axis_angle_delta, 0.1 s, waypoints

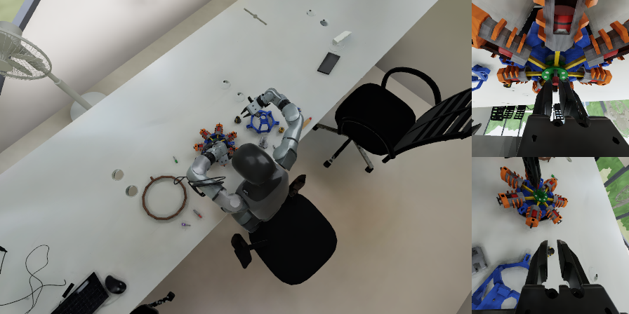R 323 -217 150, 30 71 -64, 92 -5 38, 13. L 311 -21 87, 46 -18 -87, 38 92 1, 9. Camera -76 196 1235, 23 -20 -95, -68 -74 -1

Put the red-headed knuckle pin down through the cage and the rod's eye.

right position: -0.1 0.0 0.0; rotation: 0.77 -0.45 0.46 0.3; gripper: 1.4
left position: 0.2 0.0 -0.7; rotation: 0.03 -0.48 0.88 0.3; gripper: 0.0
